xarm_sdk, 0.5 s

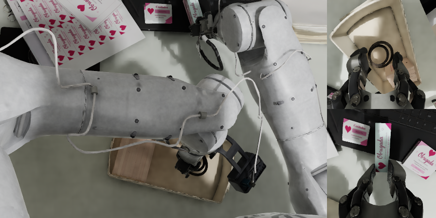R 537 -58 69, 43 13 -89, 27 -96 -1, 25. L 232 -18 81, -19 -16 -97, -75 67 4, 50. Camera 153 188 854, 23 -18 -96, -5 -98 18
right.set_servo_cartesian([537.1, -57.6, 69.2, -179.3, -26.6, 15.2])
right.set_gripper_position(178)
left.set_servo_cartesian([232.2, -17.8, 81.5, 177.9, -14.3, -131.2])
left.set_gripper_position(354)

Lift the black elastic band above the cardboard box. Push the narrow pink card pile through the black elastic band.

right.set_servo_cartesian([534.5, -59.5, 117.5, -179.7, -26.9, 27.8])
right.set_gripper_position(99)
left.set_servo_cartesian([235.2, -18.1, 108.0, 168.7, -27.2, -112.1])
left.set_gripper_position(282)
